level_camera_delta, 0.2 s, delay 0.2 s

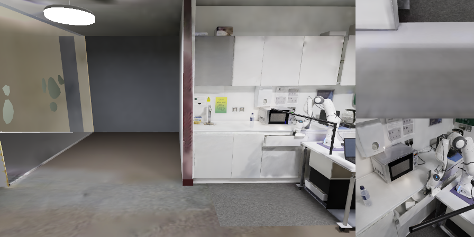R 1730 956 2840, -2 95 31, -100 -1 -3, 0. Camera 789, 0 21 98, 100 0 0

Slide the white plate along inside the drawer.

R531503497499502499500
